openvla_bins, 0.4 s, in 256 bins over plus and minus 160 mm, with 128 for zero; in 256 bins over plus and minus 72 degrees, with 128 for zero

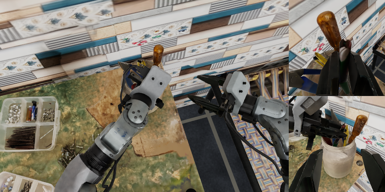R 124 -19 645, -87 -34 36, 47 -81 35, 49. L 29 -60 703, 33 -67 67, 84 53 11, 11. Camera 828, 0 -37 -93

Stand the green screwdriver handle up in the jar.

128 128 128 128 128 128 155 128 129 130 128 127 128 83
